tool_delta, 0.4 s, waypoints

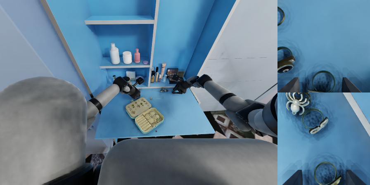R 281 548 550, -51 82 24, 44 1 90, 36. L -7 543 504, 44 82 35, 62 0 -78, 34. Base. Camera 563, 0 72 70, 100 0 0

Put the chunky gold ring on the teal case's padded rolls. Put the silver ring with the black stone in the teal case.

R501500504500500500499 L501501505500500500501 B500500500
